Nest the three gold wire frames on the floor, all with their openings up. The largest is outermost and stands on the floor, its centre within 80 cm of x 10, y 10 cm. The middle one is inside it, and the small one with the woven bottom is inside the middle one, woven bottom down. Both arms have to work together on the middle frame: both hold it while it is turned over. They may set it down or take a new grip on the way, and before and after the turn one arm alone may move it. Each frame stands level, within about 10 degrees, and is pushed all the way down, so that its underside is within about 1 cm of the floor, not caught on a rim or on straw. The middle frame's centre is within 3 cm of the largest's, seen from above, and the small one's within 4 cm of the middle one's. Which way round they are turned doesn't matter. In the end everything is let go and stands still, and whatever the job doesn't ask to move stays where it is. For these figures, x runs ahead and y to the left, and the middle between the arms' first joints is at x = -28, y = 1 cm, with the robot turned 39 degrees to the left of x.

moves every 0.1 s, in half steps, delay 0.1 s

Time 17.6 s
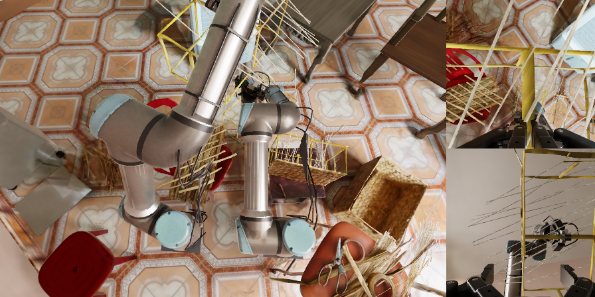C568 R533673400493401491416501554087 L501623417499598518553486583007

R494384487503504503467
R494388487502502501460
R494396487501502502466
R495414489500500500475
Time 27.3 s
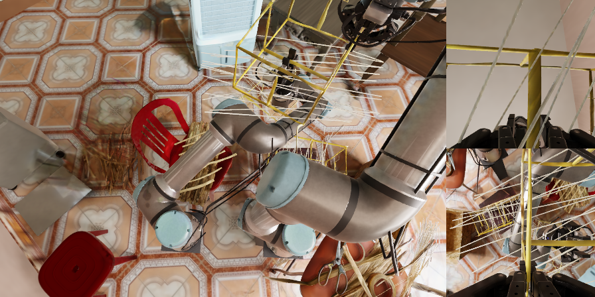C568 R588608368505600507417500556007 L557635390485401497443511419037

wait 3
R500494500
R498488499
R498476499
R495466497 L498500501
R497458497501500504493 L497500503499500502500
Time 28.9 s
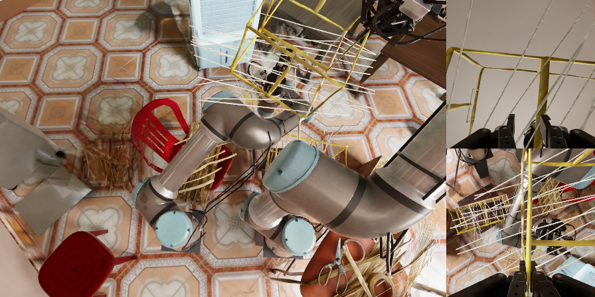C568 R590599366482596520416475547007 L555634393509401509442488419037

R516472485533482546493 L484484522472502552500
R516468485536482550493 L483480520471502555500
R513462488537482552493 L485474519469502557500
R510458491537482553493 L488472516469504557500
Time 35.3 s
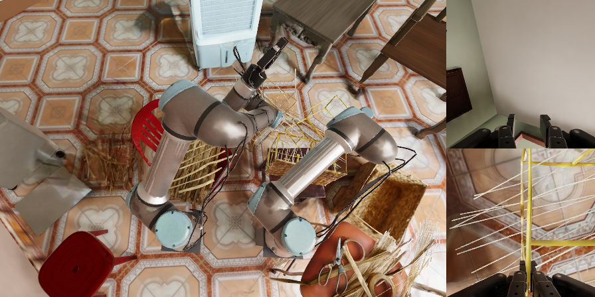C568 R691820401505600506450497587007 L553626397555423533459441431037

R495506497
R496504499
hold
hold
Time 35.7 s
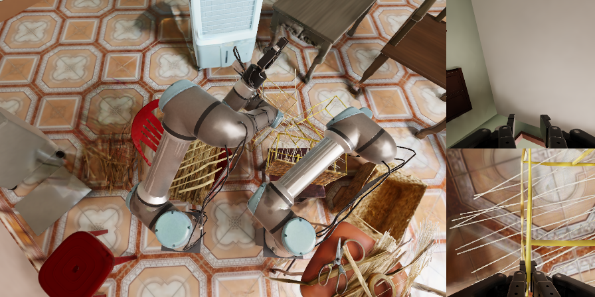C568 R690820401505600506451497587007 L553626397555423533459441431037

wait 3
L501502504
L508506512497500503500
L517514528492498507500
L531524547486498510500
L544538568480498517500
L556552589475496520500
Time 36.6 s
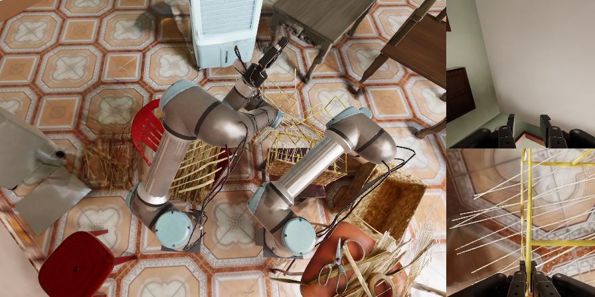C568 R690821401505600506451497587007 L555628400558426536461437433037

L569568609468496524500
L578586625463496528500
L586604639457496532500
L592624650455494537500
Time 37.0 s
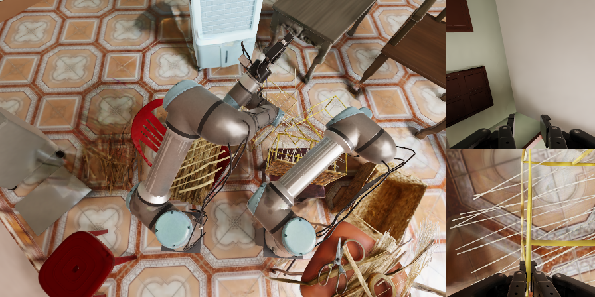C568 R690821401505600506451497587007 L564637413564439546469425442037

L594646657450494540500
L593668662446494544500
L592690664443492547500
L569652625454494535500
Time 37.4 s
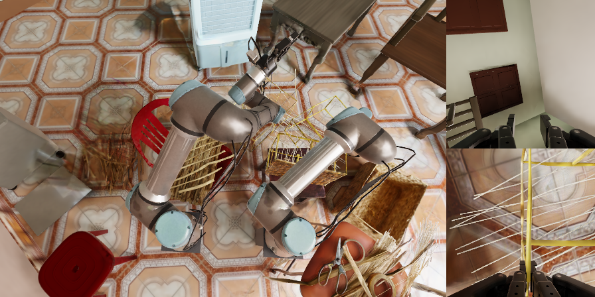C568 R690821401505600506451497587007 L575655432572461558485410459037

L564666623453494537500
L559686620450494540500
L559716624444494544500
L544678597455494537500
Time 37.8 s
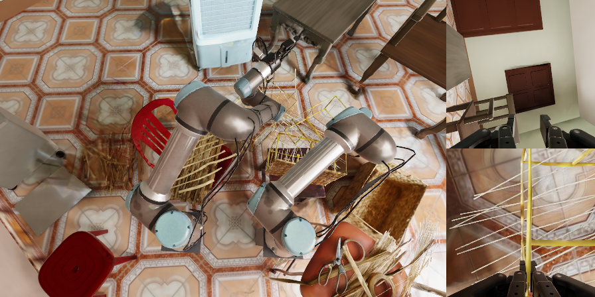C568 R690821401505600506451497587007 L583676448574486566501402478037

L539698595451494540500
L532716591448494541500
L525748589443494547500
L517700568453494537500
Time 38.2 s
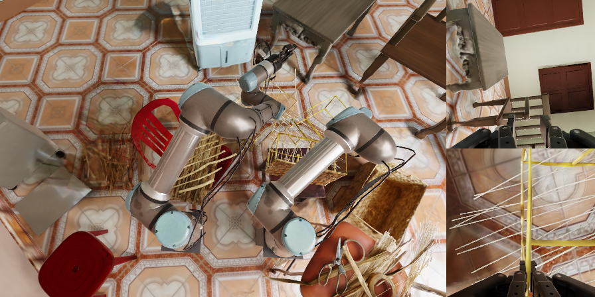C568 R690820401505600506451497587007 L588700459573513567518402500037

L508716560451494540500
L500728548448494543500
L489752541443494547500
L478768530438494550500
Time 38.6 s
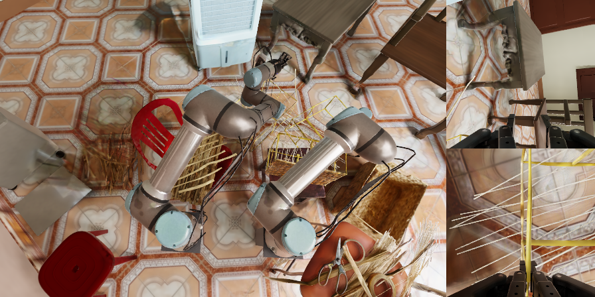C568 R690820401505600506451497587007 L589727467566540563535409521037

L478710517451496540500
L470708505451496540500
L461706495451496540500
L452714485448496541500
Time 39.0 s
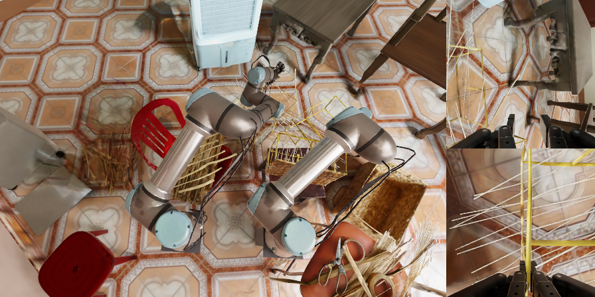C568 R690820401505600506451497587007 L587755469556564553549423541037

L444718473446496544500
L436712463446496544500
L432698456448498541500
L430680450451498538500
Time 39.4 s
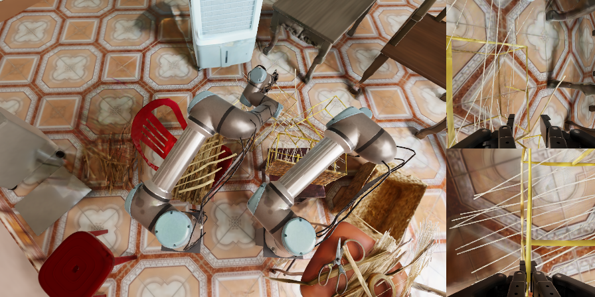C568 R690820401505600506451497587007 L580781465542583537561444556037

L432658449454498535500
L436636448459498531500
L444614452464498528500
L451594456472498523500
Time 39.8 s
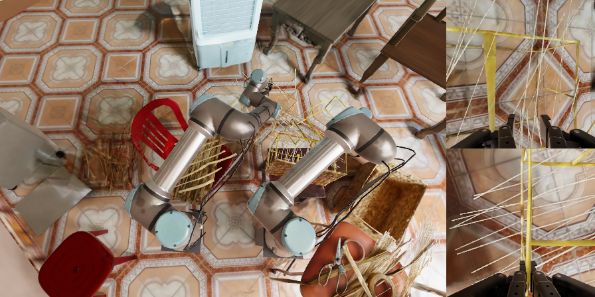C568 R690820401505600506451497587007 L572799459529593521567465566037

L460572464479500519500
L470552476485500513500
L481532485490500509500
L489518491495500504500
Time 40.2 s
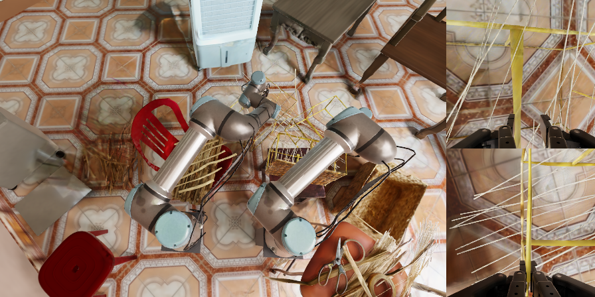C568 R690820401505600506451497587007 L568807455522597513569475568037

L494510495
L498504499
hold
hold
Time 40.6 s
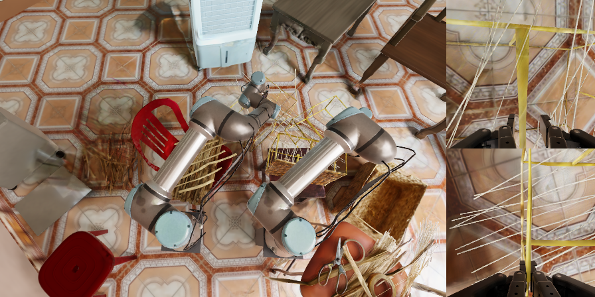C568 R690820401505600506451497587007 L567809455521597512569477569037

R500510500 L500510500
R500518500 L502518501
R500530500 L505528503
R500540500 L507536504
R500544500502500501493 L509540503
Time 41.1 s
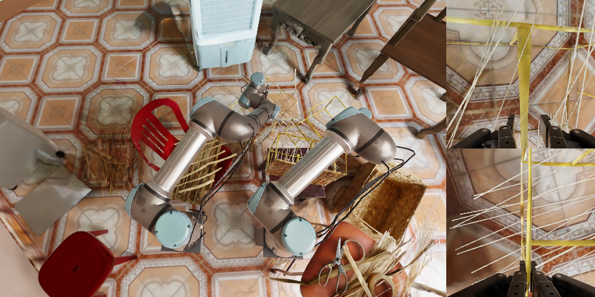C568 R690822401505600506451497587007 L567811455521597511569477569037

R500544500 L512544505500498500500
R502538499 L512544505
R502534499 L514544504
R502524499 L512540505
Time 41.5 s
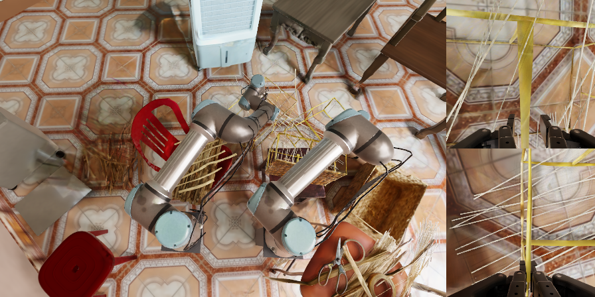C568 R690827401505600507451497587007 L568816455521597511568477569037

R500518500 L509534503
R500510500500500500533 L507524502
R501506502500500500533 L505516503
R501504502500500500533 L504508501500500500464
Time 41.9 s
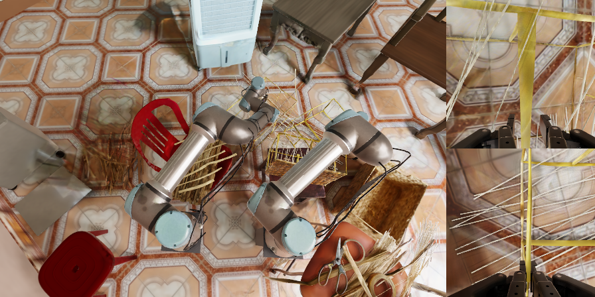C568 R690829401505600507451496587007 L569820456521597511568477569037

R501502502500500500533 L504504501500500500464
R500502500500500500527 L502500501500500500464
R498502501500500500511 L502498501
L502496499500500500477
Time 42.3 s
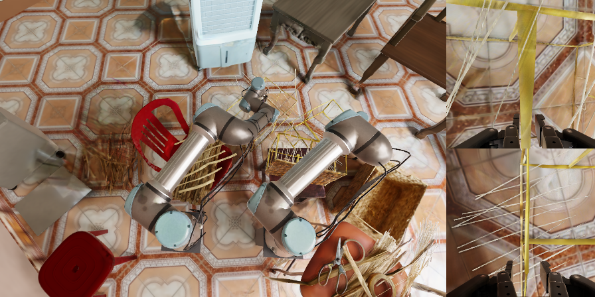C568 R690829401505600507451496587040 L569821456521597511568477569009

L502496499500500500492
R498490501 L502484499500500500493
R500480500 L500474500500500500493
R492450500499500504500 L500438500500500500493
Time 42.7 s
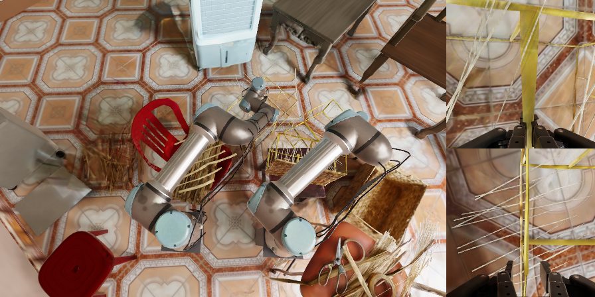C568 R690829401505600507451496587040 L569821455521597511568477569008

R484422501497502509500 L499404504
R459388504492502523500 L495364506503502497493
R437366507488504535500 L492336507503504495493
R414356507483506547500 L486324508504506493493
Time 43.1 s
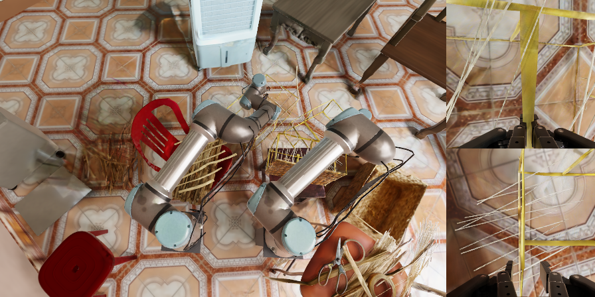C568 R687820401499600505452495587040 L569810456521597511569477569008

R426384506485504540500 L488360508504504493493
R419382508484506543500 L485362507504506493493
R408386507481506548500 L481368508505506490493
R396382509480506552500 L476362509505508488493
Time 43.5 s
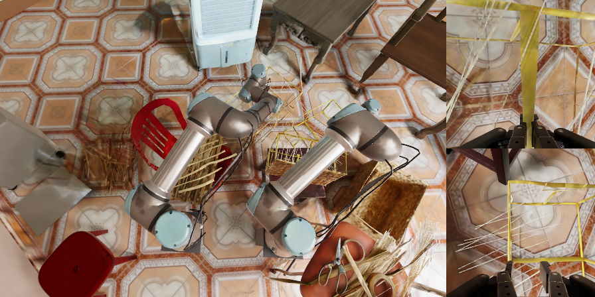C568 R677806402481598498455493589040 L568793456525596512569474567008

R384378510478508557500 L471358509505510484493
R378376510476508559500 L467356510507512481493
R371376510477508561500 L464358511508514479493
R367378509475508562500 L459360510510514478493
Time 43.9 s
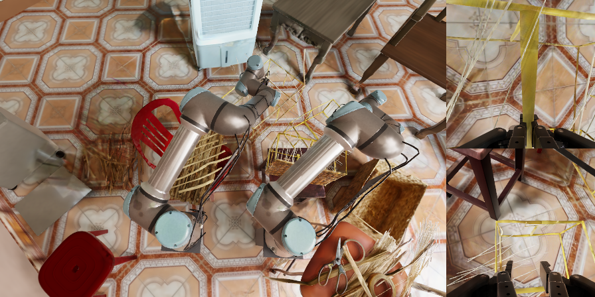C568 R663792403457590490459491591040 L564777457531594512570468564008

R362378508476508564500 L455360511511516476493
R360382507476508564500 L453362510511516476493
R356384506476508564500 L449360509513518473493
R356384506476508564500 L446360508512518471493
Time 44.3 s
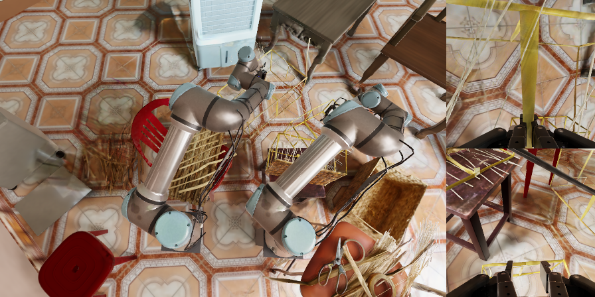C568 R646778404435574483465490593040 L559762458541590514571459558008

R352382507476508564500 L442358507513520469493
R387410505481506548500 L454390506509516476493
R387408505481506548500 L452388506511518474493
R381406507482506549500 L445384504510518472493
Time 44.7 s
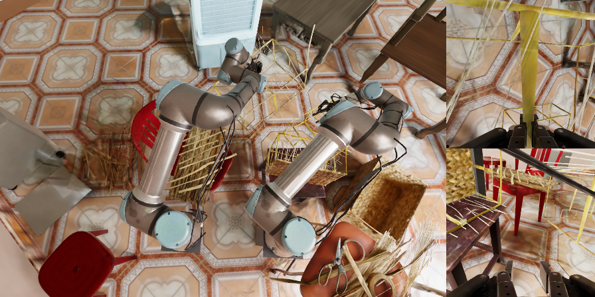C568 R630766404419555479470491595040 L553747459552584514569449550008

R368396507479506554500 L439372504513520469493
R356384508478508559500 L430360503514524464493
R387408507482506545500 L444388500512518471493
R383404506481506548500 L439384500512520471493
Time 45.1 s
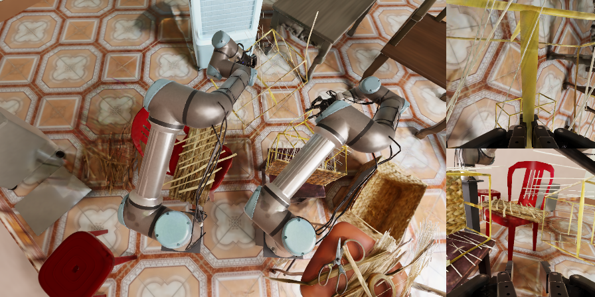C568 R614753405409534477474493596040 L546733460564576513566438542008

R379400508481506548500 L434378495513520469493
R367390509478506553500 L427366493515522466493
R357380512478508557500 L419352489514524464493
R390404510482506545500 L436382490512518471493
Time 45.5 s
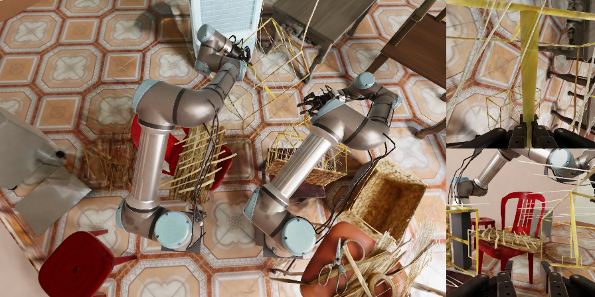C568 R600742406403512478477496597040 L538720459574567510561428533008

R388402511481506548500 L433378487512518471493
R387398513479506548500 L432372483512518471493
R377388516479508554500 L427360478512520471493
R374380519476508558500 L426352470512518471493
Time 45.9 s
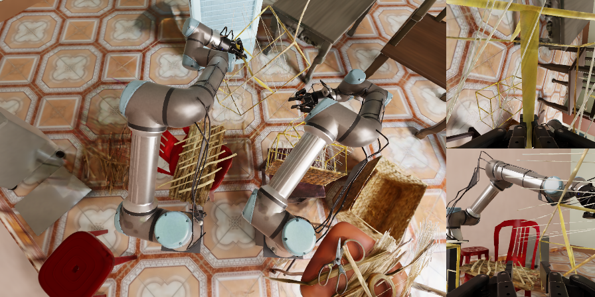C568 R586729407403491480480500598040 L530706457582557507554420526008

R375378523477508561500 L427348466511516474493
R383380527475508562500 L434352462510512478493
R390384529475508562500 L439356458507510483493
R406398529477508555500 L449372457505506490493
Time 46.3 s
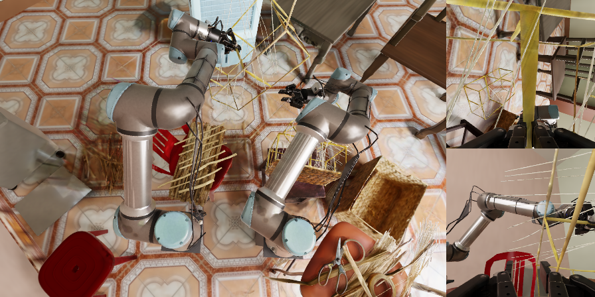C568 R571715410408464485482505598040 L522689454588548503547414519008

R421410528480508550500 L458388458505504494493
R441430524483506541500 L468412464
R456446520487506531500 L477432472
R471462515490504522500 L485452477
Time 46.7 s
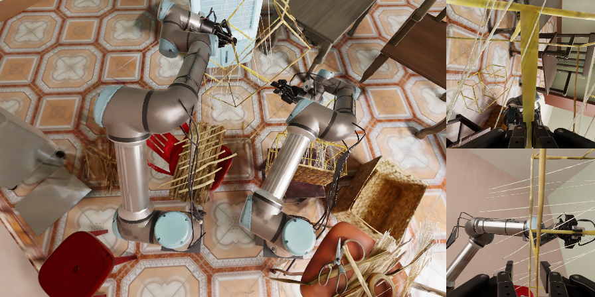C568 R561705413417446491483509598040 L518677449589546502545412517008

R480474510494502514500 L489464485
R489484505497502509500 L493476490
R495490504498500507500 L496482493
R496494501 L496488495
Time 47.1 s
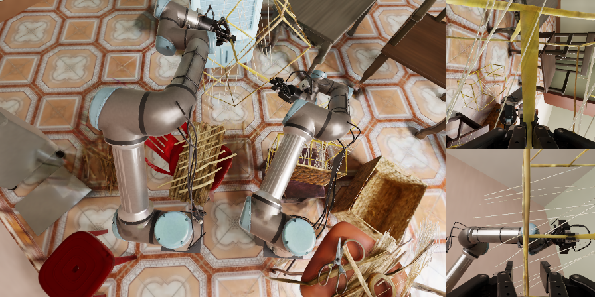C568 R559702414420441493484511598040 L517674448589546502545412517008

R498496501 L497490497
L497492497
L497492497
L499492496
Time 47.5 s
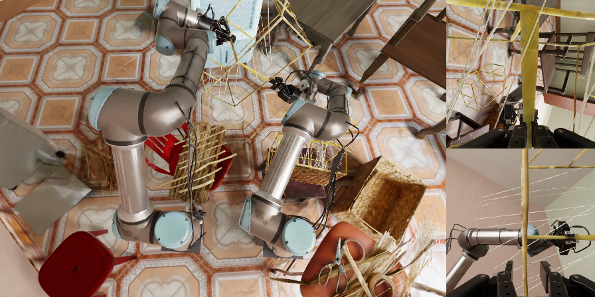C568 R559702414421440493483511598040 L516673447589546502545412517008

L499494498
hold
hold
hold
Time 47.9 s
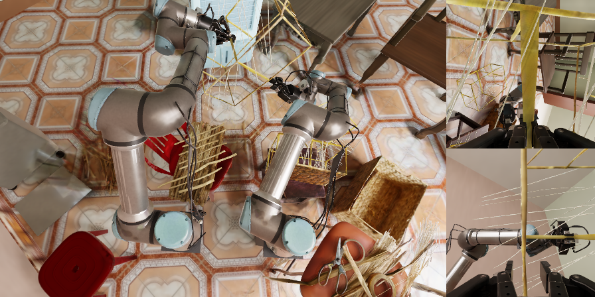C568 R559701414421439493483511598040 L516672447589546503545412516008

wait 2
R485486498501502498500
R470472497503502497500
R455458497505504496500
R444450496505502496500
R446454495
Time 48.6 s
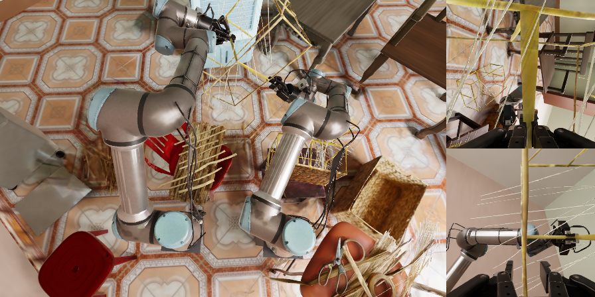C568 R555698414420441493484510598040 L516672447589546503545412516008

R453460496
R463470497
R474478497
R483484499500500500460
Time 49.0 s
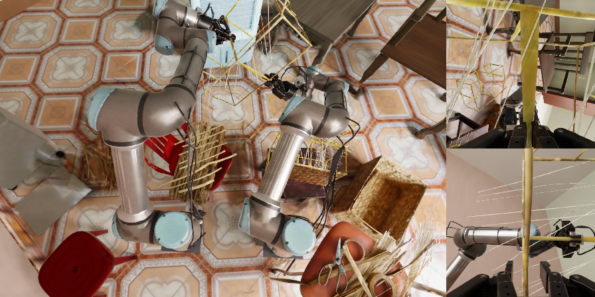C568 R550694413419441493485509598040 L516672447589546503545412516008

R491490499500500500460
R494492500500502500460
R496494499
R498494501500500500469
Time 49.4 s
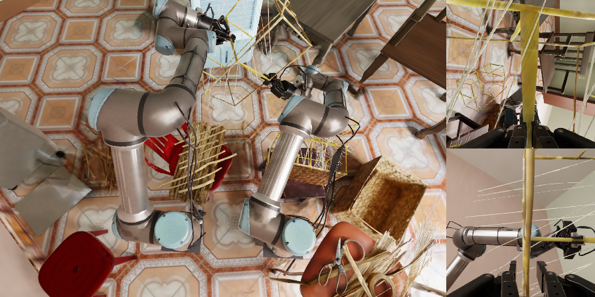C568 R549694413419441493485509598015 L516673447589546503545412516008

R498494501500500500485
R498496501500500500493
R498496501500500500493
R498496501500500500493
R498496501
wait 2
L499500498498500501529
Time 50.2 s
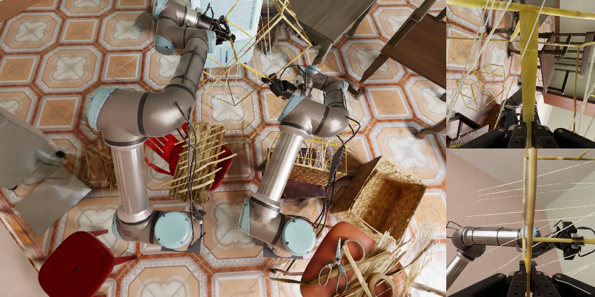C568 R549693413419441493485509599007 L516673447589546503545412516008

L501500498498500501529
R500498500 L499498498498500501529
R502500499 L498498499500500500529
R513504500 L489492499500500500519
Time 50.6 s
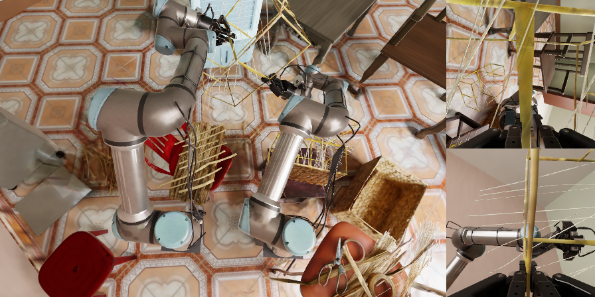C568 R549693413419441493485509599007 L516673447589546502545412517033

R521508502 L479488500
R529508506502502487493 L471486500
R534510508504506474493 L465482500
R537510512506510458493 L461482501502498501500
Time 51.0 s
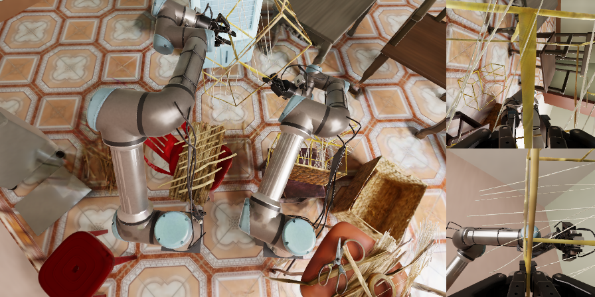C568 R551694413418443493486509599007 L514672447589546502545412517037

R538504516509514447493 L456480501
R541500519510514443493 L454480501
R542498521510514443493 L453480504503498503500
R534496517507512456493 L463482503
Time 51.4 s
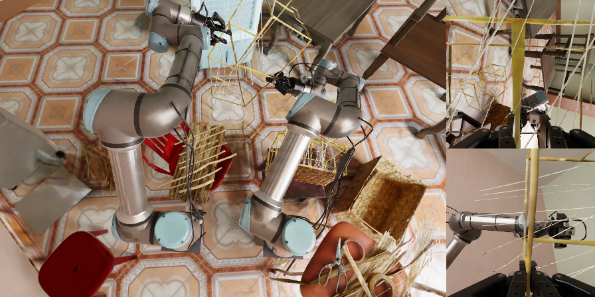C568 R555694415407462496492508599007 L509671448588547503545413517037

R532494517506512458493 L465482502
R530492516505510463493 L467482502
R527492515506510465493 L469482501502498501500
R531488518507510460493 L467478502
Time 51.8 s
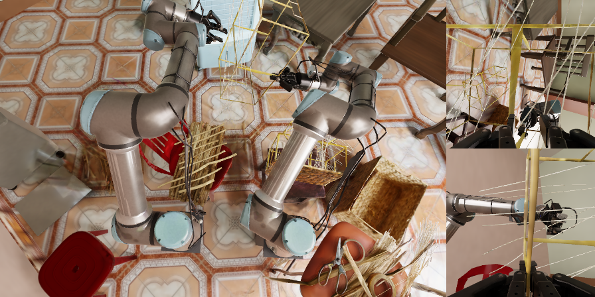C568 R559693417402479499498506600007 L505669448588547504546413517037

R535486519509512453493 L463474503503498503500
R535480519509514447493 L463468503
R535476519509516441493 L463464503505498503500
R530474516509516441493 L469462501
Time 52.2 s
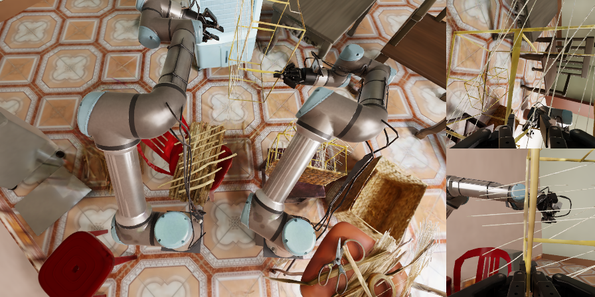C568 R562692419400499503503502600007 L501667449587548505547413517037

R525472513510516443493 L475462501505498503500
R518474511508514452493 L483466499
R513478509507512460493 L489470499
R508484506504508472493 L493476498
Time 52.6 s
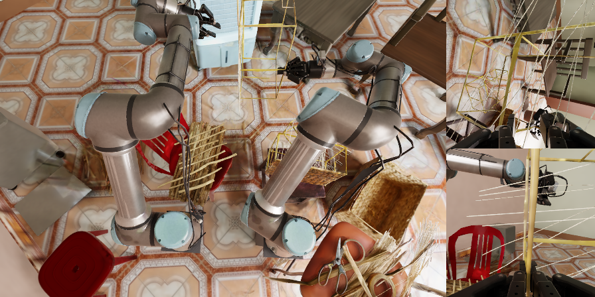C568 R565689420403521509509497600007 L498663449587549506548413516037

R505488503502506480493 L496482499
R504494501503504489493 L498486499
R502496501502502493493 L498490499
L498492499
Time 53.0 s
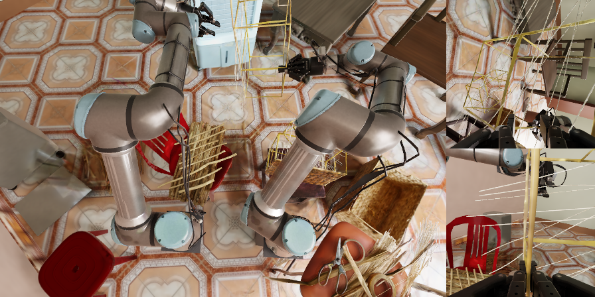C568 R565687420405528512511495599007 L498662449587549506548414516037

L499492498
L499492498
L499494498
hold
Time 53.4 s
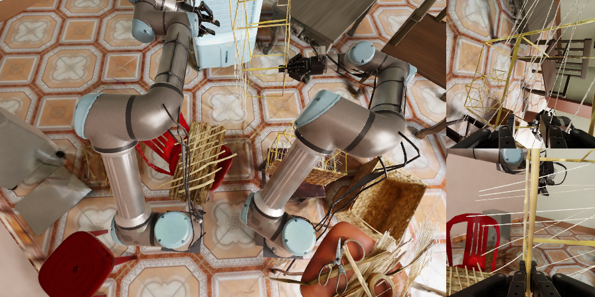C568 R565687421405529512511495599007 L498661449587549506548413515037

hold
hold
hold
hold
R500506500
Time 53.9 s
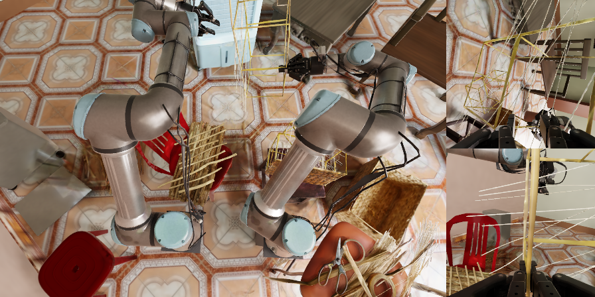C568 R565687420405529512511495599007 L498661449587549507548413515037

R502522501501496498493
R504548501503490491493
R508580500505484484493
R513614500508478477493
R520648502509472468493
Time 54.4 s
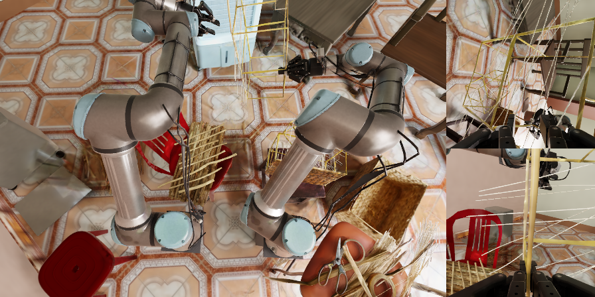C568 R566693420406533509507493600007 L498661449587549507548413515037

R526680504511468461493
R536708508513464454493
R547732511515462447493
R557752516515460441493
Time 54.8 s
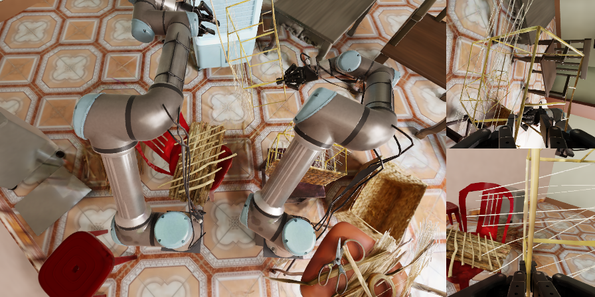C568 R569715421412548498491488599007 L498661449587549507548413515037

R548698515513470452493
R556708520513470448493
R564716526514472443493
R579738534516470437493
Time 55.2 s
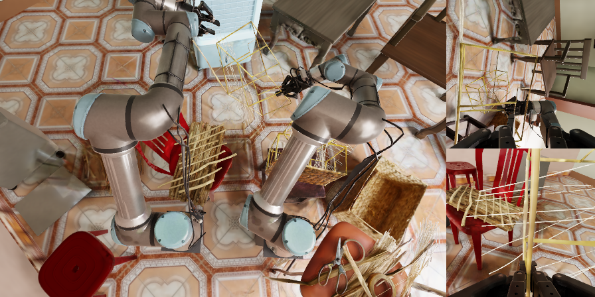C568 R576741423426566490474486596007 L498661449587549507548413515037

R590752542518470430493
R573696532515478445493
R578692537514480443493
R581686540515482441493
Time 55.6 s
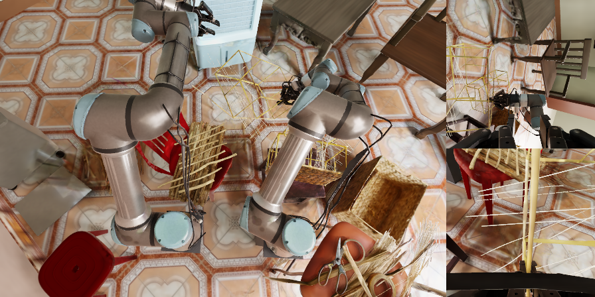C568 R586768427447584488460488591007 L498661449587549507548413515037

R589692546518484436493
R595690551519486432493
R595676553521488433493
R590658548520492435493
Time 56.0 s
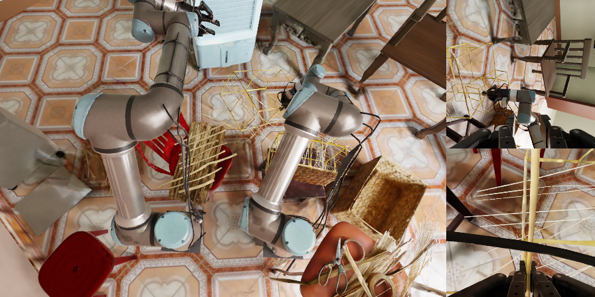C568 R597791433471595492451493587007 L498661449587549507548413515037

R580634545520494442493
R570612537518496449493
R557590531516498455493
R547568523514500464493
